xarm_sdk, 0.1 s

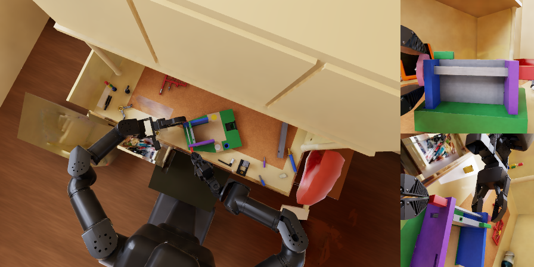R 407 76 81, 44 71 -54, 81 -58 -9, 0. L 560 194 89, 59 -80 -10, -6 8 -100, 47. Camera 413 46 1126, 11 4 -99, 38 -93 0
right.set_servo_cartesian([407.1, 75.8, 81.0, -170.3, -56.5, 46.6])
right.set_gripper_position(0)
left.set_servo_cartesian([560.4, 194.4, 89.5, -95.7, 0.0, -143.5])
left.set_gripper_position(425)

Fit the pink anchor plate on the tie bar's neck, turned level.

right.set_servo_cartesian([406.9, 75.9, 80.9, -170.3, -56.5, 46.6])
left.set_servo_cartesian([559.6, 193.9, 90.3, -99.2, 0.4, -143.5])
left.set_gripper_position(24)
